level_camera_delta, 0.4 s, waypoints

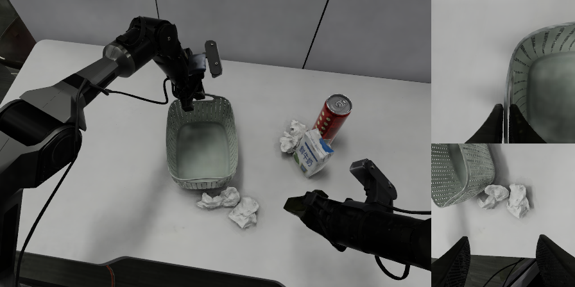R 146 528 159, -49 76 42, 71 63 -31, 54. L -38 607 467, 31 94 15, 5 14 -99, 4. Camera 710, 0 87 48, 100 0 0

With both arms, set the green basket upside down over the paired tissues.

R422529581480516521468 L435500484501443501496
